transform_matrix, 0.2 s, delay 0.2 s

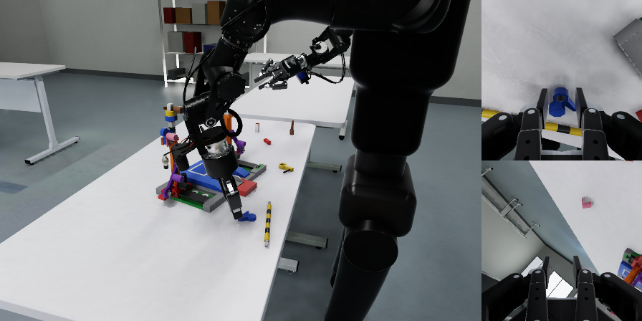R 459 -366 207, 74 52 -42, -65 40 -65, 31. L 305 249 28, -21 -15 -97, 58 -81 0, 32. Camera 28 912 470, 34 -85 -40, -93 -37 0
right matrix: 0.168 -0.649 0.742 0.459 -0.756 0.398 0.520 -0.366 -0.633 -0.648 -0.424 0.207; gripper: 0.031
left matrix: 0.786 0.583 -0.206 0.305 0.564 -0.812 -0.148 0.249 -0.254 0.000 -0.967 0.028; gripper: 0.032

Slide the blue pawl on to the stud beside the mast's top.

right matrix: 0.168 -0.649 0.742 0.459 -0.756 0.398 0.519 -0.366 -0.632 -0.648 -0.424 0.207; gripper: 0.032
left matrix: 0.786 0.582 -0.206 0.302 0.563 -0.813 -0.146 0.248 -0.253 -0.001 -0.967 0.018; gripper: 0.031
